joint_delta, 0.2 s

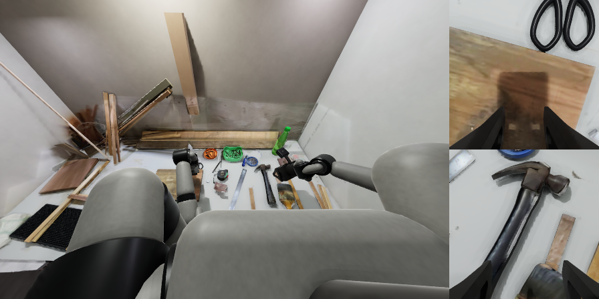R joints -11 73 -38 -126 63 36 15, 432 -220 125, 46 21 -86, 43 -90 0, 56. L joints 13 -3 10 -119 -2 87 4, 472 255 66, 32 10 -94, 25 -97 -1, 31. Torso joints 709. Base. Camera 63 61 677, 70 0 -72, 0 -100 0

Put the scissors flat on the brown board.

R500500500500500500500501 L500500500500500500500501 B510499500
